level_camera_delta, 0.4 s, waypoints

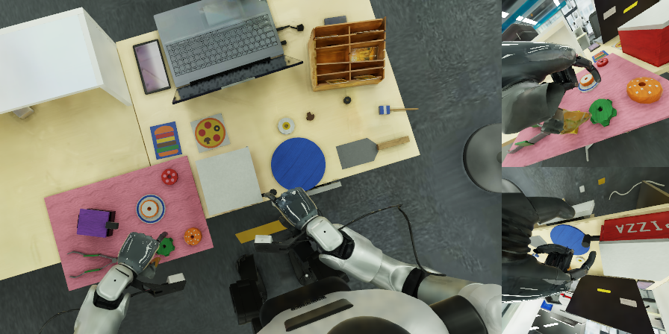R 69 1166 -48, -34 94 7, -53 -25 81, 70, tips 23 94 133, 19 170 137, 2 107 74, -20 110 78, -39 109 74. L -262 1203 -161, 6 100 -1, -22 1 -97, 64, tips 55 -98 122, 65 -170 127, 28 -105 68, 7 -114 72, -12 -119 68. Camera 1263, 0 100 6, 100 0 0

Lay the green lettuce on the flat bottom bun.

R500500500500500500503t500501500i500500500 L501542498500501500506t500499500
